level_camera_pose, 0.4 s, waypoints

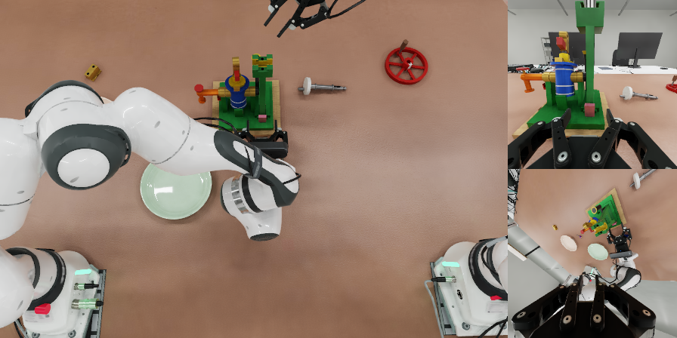R 32 615 511, -59 73 -34, 78 40 -49, 30. L 6 991 483, 0 24 97, 100 -1 0, 76. Camera 1039, -2 94 33, 100 2 0
R508654378441573466578540451030 L501748371500524597600499500076

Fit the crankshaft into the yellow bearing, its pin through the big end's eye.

R508653377441573466578540451029 L503744360502525597600505497076
